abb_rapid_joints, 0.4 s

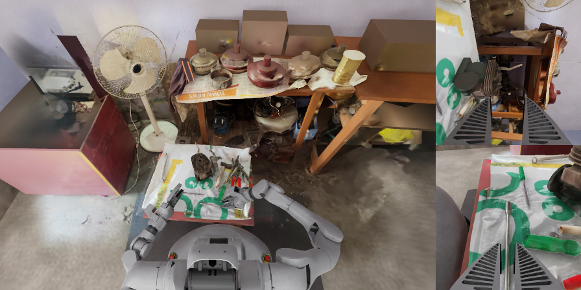R joints -16 -55 -57 -108 26 -33 45, 452 -22 43, 8 65 -76, 99 -14 -1, 23. L joints 80 -2 -32 -113 -99 57 -6, 473 217 196, 89 -45 0, 0 0 100, 59. Camera -93 -32 1290, 63 3 -78, 1 -100 -3
T_ROB_R: MoveAbsJ [-16.0,-55.1,-56.5,-107.8,25.5,-32.6,45.2], vmax, fine, tool0;
T_ROB_R: g_MoveTo 23.4;
T_ROB_L: MoveAbsJ [79.6,-1.8,-32.1,-113.4,-98.8,56.8,-5.9], vmax, fine, tool0;
T_ROB_L: g_MoveTo 58.5;

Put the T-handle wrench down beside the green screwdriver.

T_ROB_R: MoveAbsJ [-11.0,-63.6,-48.9,-120.3,34.4,-43.2,49.6], vmax, fine, tool0;
T_ROB_R: g_MoveTo 51.5;
T_ROB_L: g_MoveTo 60.1;
